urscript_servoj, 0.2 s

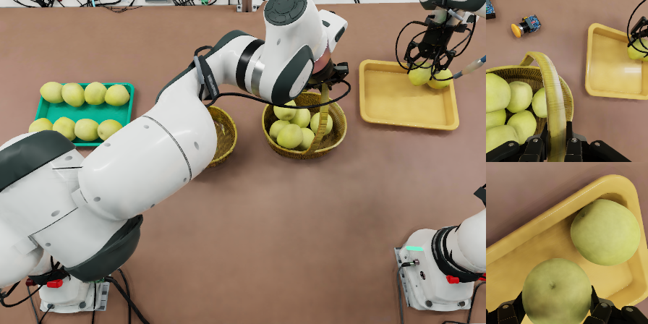R joints 0 45 -9 -81 5 98 28, 589 -591 68, -45 3 -89, -54 -80 25, 70. L joints 82 -45 -128 -80 -50 132 -37, 405 -192 272, 19 -42 -89, -4 -91 42, 21. Camera -53 20 938, 35 1 -94, -1 -100 -1
servoj([0.0057, 0.7856, -0.1576, -1.4101, 0.0936, 1.7151, 0.4837]) # right
rq_move(54) # right
servoj([1.4386, -0.7934, -2.2300, -1.3919, -0.8643, 2.3119, -0.6376]) # left
rq_move(196) # left

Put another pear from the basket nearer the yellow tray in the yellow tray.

servoj([0.0120, 0.7816, -0.1628, -1.4110, 0.0652, 1.7331, 0.4765]) # right
rq_move(167) # right
rq_move(255) # left
